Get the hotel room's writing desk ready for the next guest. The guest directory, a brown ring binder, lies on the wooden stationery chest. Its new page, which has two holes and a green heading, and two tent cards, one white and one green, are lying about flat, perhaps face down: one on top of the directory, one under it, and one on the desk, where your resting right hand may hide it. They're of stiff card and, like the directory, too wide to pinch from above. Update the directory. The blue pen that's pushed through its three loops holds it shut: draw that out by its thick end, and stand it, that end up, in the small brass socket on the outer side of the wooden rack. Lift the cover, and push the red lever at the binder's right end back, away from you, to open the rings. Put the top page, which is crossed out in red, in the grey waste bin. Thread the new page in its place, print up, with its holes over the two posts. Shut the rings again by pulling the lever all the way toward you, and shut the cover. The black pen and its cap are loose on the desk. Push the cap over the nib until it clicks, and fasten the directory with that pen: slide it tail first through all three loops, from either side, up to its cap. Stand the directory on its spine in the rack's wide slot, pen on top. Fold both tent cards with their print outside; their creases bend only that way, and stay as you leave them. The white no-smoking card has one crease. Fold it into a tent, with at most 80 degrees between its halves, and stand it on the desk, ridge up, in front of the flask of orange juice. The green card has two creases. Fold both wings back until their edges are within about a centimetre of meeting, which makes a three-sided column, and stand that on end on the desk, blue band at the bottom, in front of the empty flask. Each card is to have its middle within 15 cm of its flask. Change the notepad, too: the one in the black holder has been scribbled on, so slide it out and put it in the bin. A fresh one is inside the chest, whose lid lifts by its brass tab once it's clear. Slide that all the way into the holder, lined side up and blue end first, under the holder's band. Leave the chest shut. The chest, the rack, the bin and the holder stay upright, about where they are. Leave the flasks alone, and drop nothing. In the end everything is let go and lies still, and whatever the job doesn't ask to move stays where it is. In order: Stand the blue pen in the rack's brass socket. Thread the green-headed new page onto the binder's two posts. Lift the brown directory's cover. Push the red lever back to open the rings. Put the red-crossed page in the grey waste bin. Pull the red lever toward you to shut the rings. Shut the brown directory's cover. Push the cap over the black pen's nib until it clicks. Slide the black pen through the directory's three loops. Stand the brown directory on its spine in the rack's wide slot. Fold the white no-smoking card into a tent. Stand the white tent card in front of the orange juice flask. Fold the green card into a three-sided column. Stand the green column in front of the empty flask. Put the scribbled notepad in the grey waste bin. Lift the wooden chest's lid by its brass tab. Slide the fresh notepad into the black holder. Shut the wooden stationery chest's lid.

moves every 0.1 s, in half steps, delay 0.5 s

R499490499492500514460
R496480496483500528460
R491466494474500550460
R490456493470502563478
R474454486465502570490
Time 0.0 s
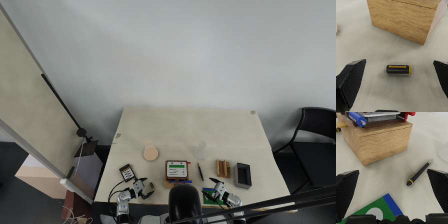C547 R553756342425527560561492579084e581738269 L473763343578537551554503416084e449742273

R463458478464502571500
R437462467464500571500
R422468460464498571500
R426482470464496571500
R440492484464496571500
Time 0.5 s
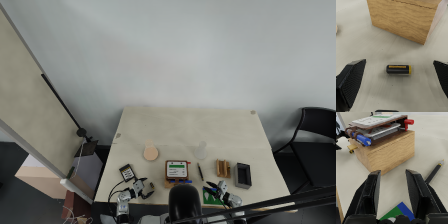C547 R552752340419514557559522578030e581738269 L473763343578537551554503416084e449742273

R462510505464498571500
R476522516461498571500
R486524517468498558500
R492520511475496546500
R494510503486498526500
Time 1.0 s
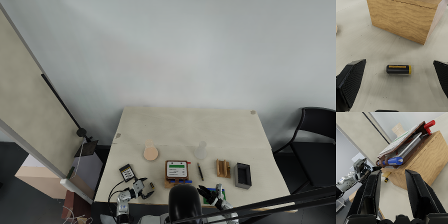C547 R539746334420487559536567565029e574741264 L473763343578537551554503416084e449742273

R494504500493498513500
R494498497499498507500
R496496499
R496496499
R494494497
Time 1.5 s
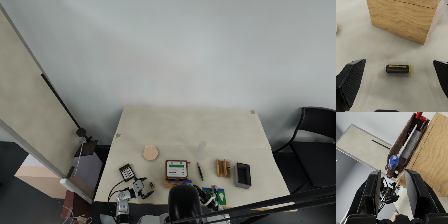C547 R535750338430469564504588548029e568746267 L473763343578537551554503416084e449742273

R496496499
R497498500
hold
hold
hold
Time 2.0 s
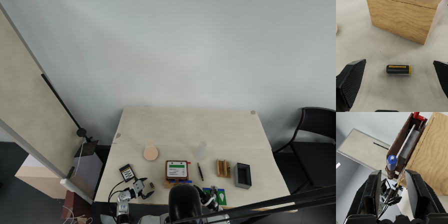C547 R535751338430468564501589546029e568747268 L473763343578537551554503416084e449742273

hold
R492496509
R482492519
R475490523501500499500
R475488520
R476490519
R478490520
R485492513
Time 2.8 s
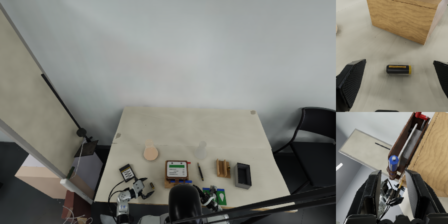C547 R534750338431466564499589546029e567747268 L473763343578537551554503416084e449742273

R493496504
hold
hold
hold
hold
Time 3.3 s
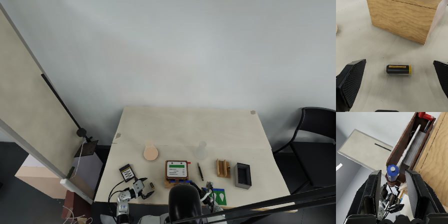C547 R529748343431466564499588547029e565749272 L473763343578537551554503416084e449742273

hold
hold
hold
hold
R500500500500500500478
R500500500500500500478
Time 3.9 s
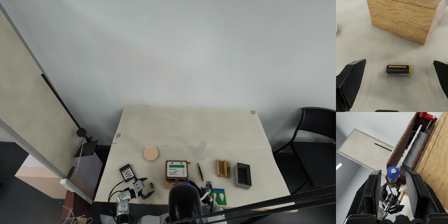C547 R529747343430466563500588547029e565749272 L473763343578537551554503416084e449742273

R500500500500500500490
R500500500500500500494
R500500500500500500494
R500500500500500500494
hold
hold
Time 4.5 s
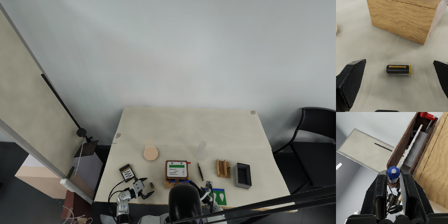C547 R529747343430466563500588547014e565749272 L473763343578537551554503416084e449742273

R511500500
R523500500
R547500501
R566500501
R576500502
R581500503
R581500503
R583498503
R583498503
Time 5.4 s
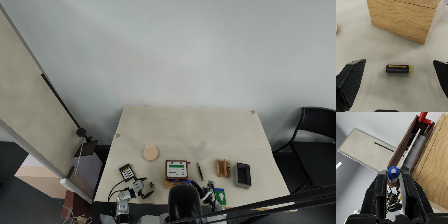C547 R533747343430466563500588547014e568748272 L473763343578537551554503416084e449742273

R583498503
R569492509501504493490
R558486515501504484490
R560472533504502456490
R568464547503502433490
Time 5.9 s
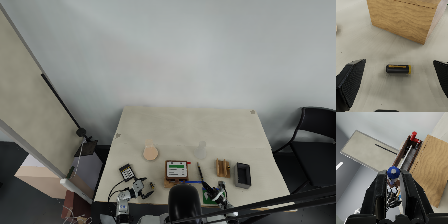C547 R549748343429467562500588547014e576744275 L473763343578537551554503416084e449742273

R577460558505502418490
R580460558505504418490
R584458560505504418490
R586458558506504416490
R586460558503504417490
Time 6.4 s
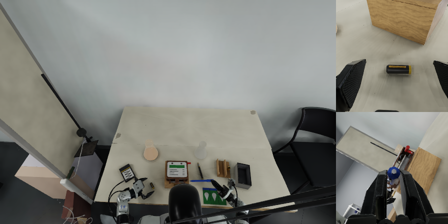C547 R561745346424478561513587547014e584737280 L473763342578537551554503416084e449742273

R586464556503504417490
R590466554502506415490
R593470551500506414490
R591486544498506419490
R588504539496506424490
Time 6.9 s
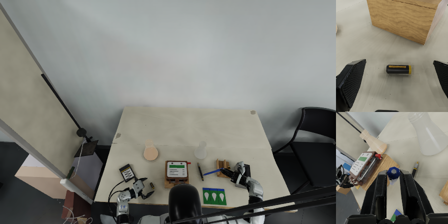C547 R576736358423526559560561551014e593720292 L473763342578537551554503416084e449742273

R565526519495506451490
R540532505497506475490
R521518498500506492490
R510496504504504499490
R504480507507502501490
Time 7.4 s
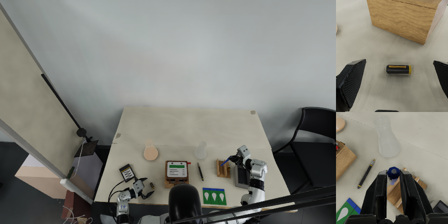C547 R590727371450562560583514554014e591706305 L473763342578537551554503416084e449742273

R506482506507502501490
R510482504507504501490
R509482503507504501490
R509486503
R504490501
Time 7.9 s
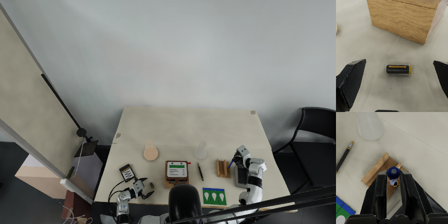C547 R596734372462572558585503553014e590705308 L473763342578537551554503416084e449742273

R501496501
hold
hold
hold
hold
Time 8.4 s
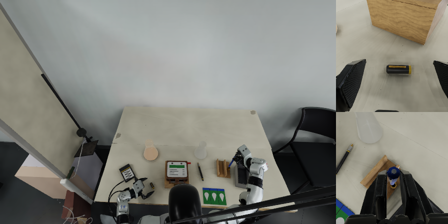C547 R596732372462571560585502552014e590705307 L473763342578537551554503416084e449742273

R503512500500500497490
R506520500
R501526501
R497524503
R497530503
R496530504
R497522503
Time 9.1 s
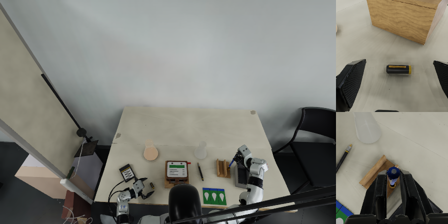C547 R597733372463571560586501551014e590706307 L473763342578537551554503416084e449742273

R499508501
hold
hold
hold
hold
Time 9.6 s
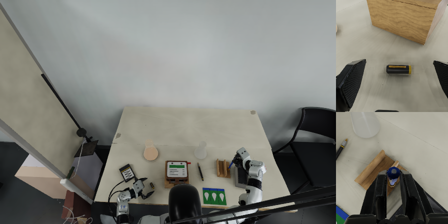C547 R597739372463571560585501552014e591708307 L473763342578537551554503416084e449742273

R499500501501500499520 L506488508510496513500
R499500501501500499520 L514478517523490525500
R499500501500498500515 L523460528539484543500
L529448536547480555500
R510488487 L534442539552488564500
R517478472 L539444538549496567500
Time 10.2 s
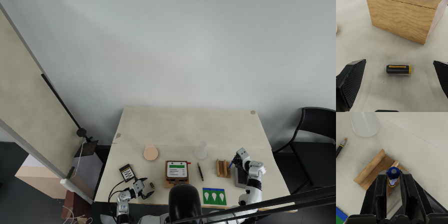C547 R597740372463571560586500552015e591709306 L473763343578537551554504416084e449742273

R519464466 L537454534539512572500
R514456469 L539458529529524573500
R505470480 L536470521514536572500
R500486492 L534482514501542568500
R494496500 L530490510495548565500
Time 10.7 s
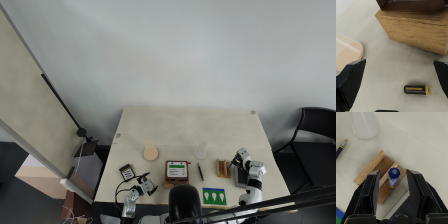C547 R598739372463571561586500552032e591708306 L478755349558544569552545428084e449741271

L528496508492550562500
L530504504498560551500
L531506502503568540500
L533510498509574523500
L535506498513578510500
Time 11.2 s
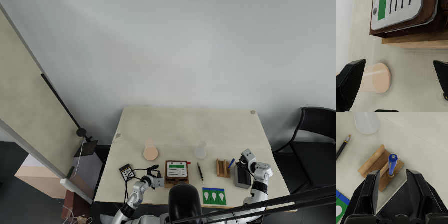C547 R601733367464571560585500552032e593705302 L487746355548560564501573432084e442734286

L527504498511566500500
L521500498511552497500
L510498498506528497500
L504496501504512499500
L501492504
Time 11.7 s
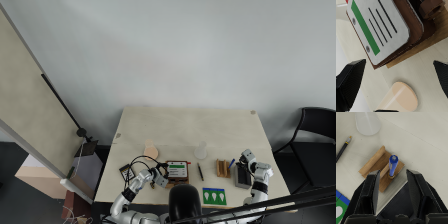C547 R601733367463571560585500552032e593705302 L494745356553573542447568448084e441725301

L501490507
L503488508
L503488508
L501492507
L500494503
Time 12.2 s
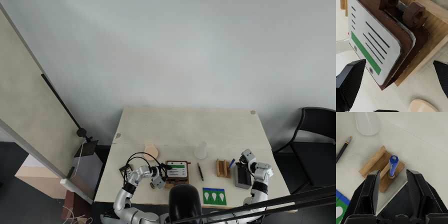C547 R601733367463571560585500552032e593705302 L497747354563572528435569468084e444725305

L500496503
L501496501
L501496501
hold
hold
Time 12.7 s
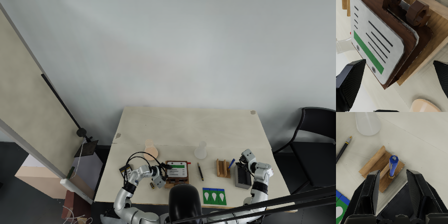C547 R601733367463571560585500552032e593705302 L498746355564572529435570469084e444725306

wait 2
L500516503500516500500
L500532506500534500500
L497546503499528501500
L491554497496514504500
L491536494496504504500
L493520496
L482514496
L470512496
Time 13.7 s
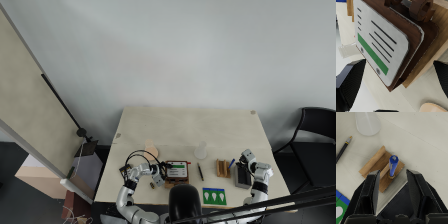C547 R601733367463571560585500552032e593705302 L499747357568569523435572477084e446725309

L462512496
L458512498497498506500
L458510498
L456512496
L467512496
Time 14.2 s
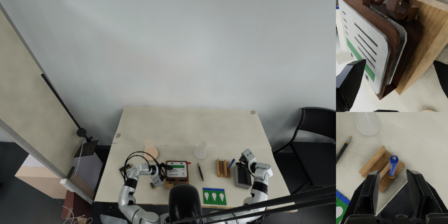C547 R601733367463571560585500552032e593705302 L498751356570569520434572479084e448726310

L480512497
L489498497497500506500
L489486497497500506500
L501474487508490474500
L514466477521484445500
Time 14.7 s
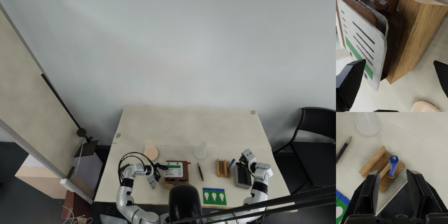C547 R601733367463571560585500552032e593705302 L491751356570569520434572480084e446724309

L518456476532476427500
L517440486539474423500
L510454493528482452500
L497476500515492481500
L496494501507500501500
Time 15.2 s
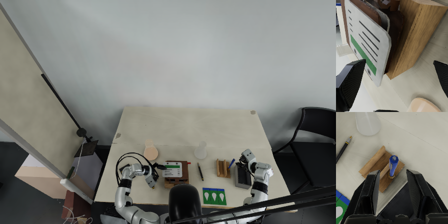C547 R601733367463571560585500552032e593705302 L490749354574563523441577478084e445725306

L499506496
L499506496
L501506496
L501506496
L501506496
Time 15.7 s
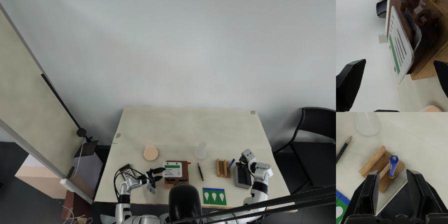C547 R601733367463571560585500552032e593705302 L493741352587525542478597488084e445737293

L500506497
L501504499
hold
hold
hold
hold
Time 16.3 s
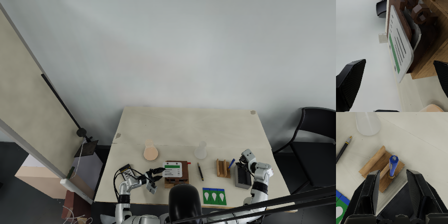C547 R601733367463571560585500552032e593705302 L493741352587525542477597489084e445737293

R477504495513490493489 L501502501505492486460
R453506488527478487489 L503504503512486473460
R412498487551458480494 L503504506521480464460
R381476496572446478500 L501502507525480466460
R368466497583440475500 L499504504515486479462
R368460497586438475500 L494506503506494494478
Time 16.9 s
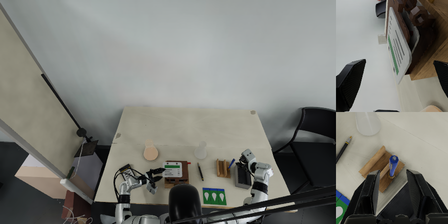C547 R601734366463571560585500552030e593706300 L493742352588525541478597489077e446738293

R377472489583440469500 L496502501
R382490477576442468500
R382504472572442467500
R382516466567442465500
R381520462566442467500
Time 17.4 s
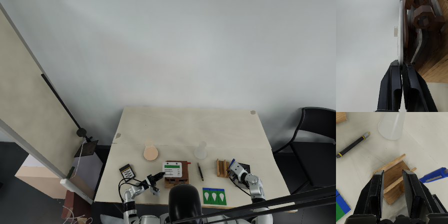C547 R584740360454556569565468569022e596710284 L494743352585500553501600499003e455747288

R381524459565444465500
R381526459565444465500 L494484497501498499499
R382528458565444465500 L487466496501496499499e479486488
R403526462551452471500 L450460474511468486499e499504429
R426524467538462478500 L419462451522444471499
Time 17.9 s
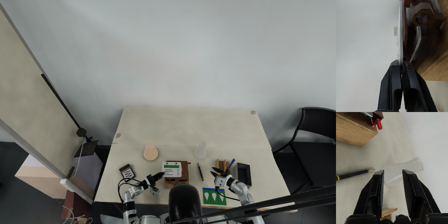C547 R559738356434529570524420556022e593722280 L494743353585500553500600499003e455747288

R459514479520478488500 L372470456517446483499
R477508486507490496500 L340474475504464510499
R491504492 L360476483492492517499
R493502493 L392472484489502506499
R494502494 L440478489494504497499
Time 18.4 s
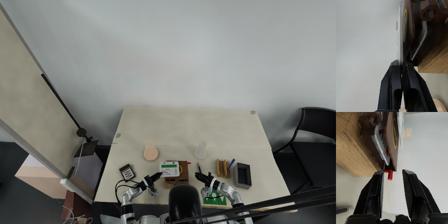C547 R536741350416518552489402516022e588733285 L489741350579497562504600500003e452745284

R493502496 L472484495
R493500496 L493490496503500494499
R497500497 L496490499
L496490499
L496494499
